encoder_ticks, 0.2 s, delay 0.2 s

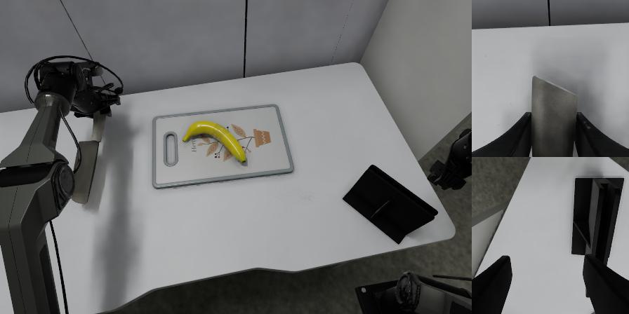R joints -30 69 -52 -2 63 116, 208 -422 195, 16 -17 -97, -53 82 -23, 59. L joints 0 147 -134 3 62 1, 582 295 58, 33 0 -94, -2 -100 0, 35. Camera 14 22 700, 49 -9 -87, -17 -98 0
1702,2830,1452,2021,2770,3373,59,2051,3721,520,2084,2759,2064,35

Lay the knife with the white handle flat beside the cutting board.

1702,2830,1452,2021,2770,3373,60,2049,3733,536,2086,2731,2058,0
